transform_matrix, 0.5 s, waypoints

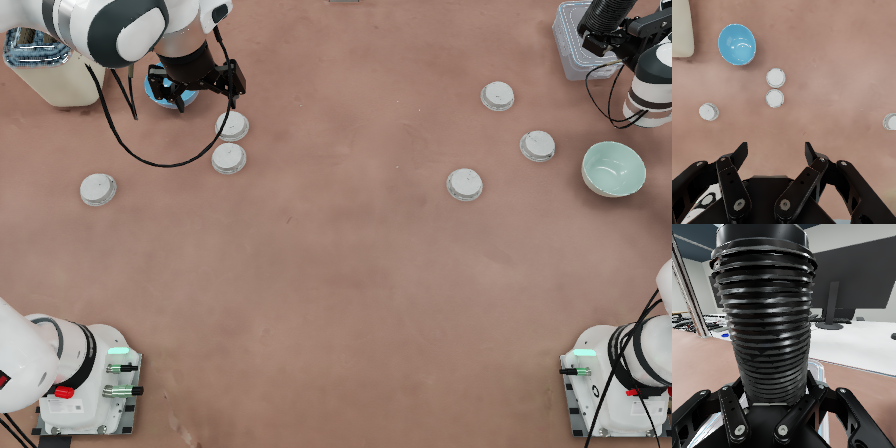R 799 -610 98, 88 39 -26, 40 -91 0, 89. L 410 253 304, 0 0 -100, 7 -100 0, 88. Camera -97 15 1034, 36 1 -93, 0 -100 -1
right matrix: 0.243 0.404 0.882 0.799 0.103 -0.915 0.391 -0.610 0.964 -0.004 -0.264 0.098; gripper: 0.089
left matrix: 0.998 0.067 -0.002 0.410 0.067 -0.998 -0.002 0.253 -0.002 0.002 -1.000 0.304; gripper: 0.088

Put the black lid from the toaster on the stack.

right matrix: 0.243 0.404 0.882 0.729 0.101 -0.915 0.391 -0.637 0.965 -0.006 -0.263 0.125
left matrix: 0.998 0.066 -0.001 0.410 0.066 -0.998 -0.001 0.253 -0.001 0.001 -1.000 0.304; gripper: 0.089
